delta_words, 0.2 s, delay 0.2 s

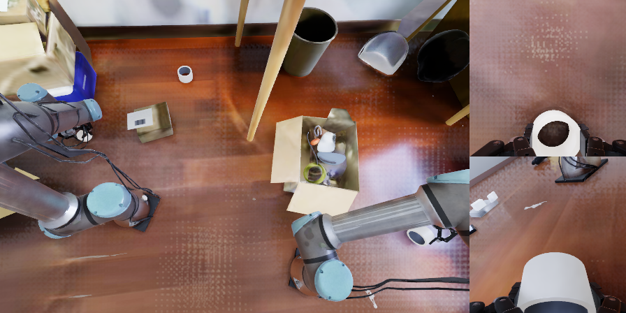R 837 941 42, -56 57 -61, -47 39 79, 77. L -650 955 479, 0 100 0, -85 0 -52, 53. Camera 976, 5 92 38, 100 -6 0

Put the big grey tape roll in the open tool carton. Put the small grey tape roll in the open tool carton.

R left 50 up 71 away 12 tipaway 8 ccw 7 tipright 4 close 40 L right 54 up 73 near 17 cw 10 tipleft 7 close 40
